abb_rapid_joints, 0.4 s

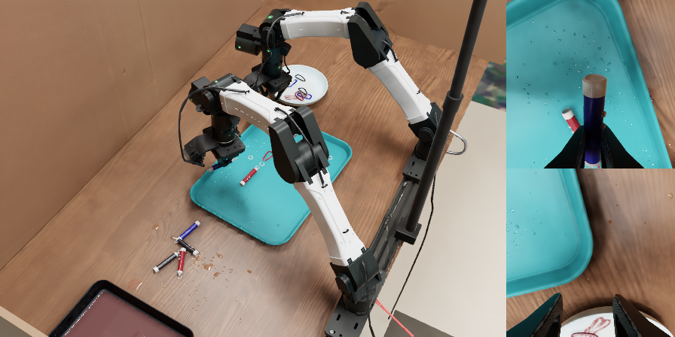R joints 5 134 118 -73 0 -65, 458 -208 73, 1 -1 -100, 94 -35 1, 38. L joints -21 134 122 -75 0 -81, 436 85 92, 4 -2 -100, 87 -50 4, 12. Camera -74 849 1120, 32 -57 -76, -87 -49 0
T_ROB_R: MoveAbsJ [5.1,134.3,117.6,-72.8,-0.1,-64.5], vmax, fine, tool0;
T_ROB_R: g_MoveTo 37.6;
T_ROB_L: MoveAbsJ [-20.7,133.8,121.8,-75.3,-0.4,-81.3], vmax, fine, tool0;
T_ROB_L: g_MoveTo 11.8;

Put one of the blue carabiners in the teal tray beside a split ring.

T_ROB_R: MoveAbsJ [-2.6,134.4,120.9,-74.1,-0.3,-74.3], vmax, fine, tool0;
T_ROB_R: g_MoveTo 38.5;
T_ROB_L: MoveAbsJ [-24.4,139.0,132.0,-79.6,-0.1,-92.9], vmax, fine, tool0;
T_ROB_L: g_MoveTo 4.7;
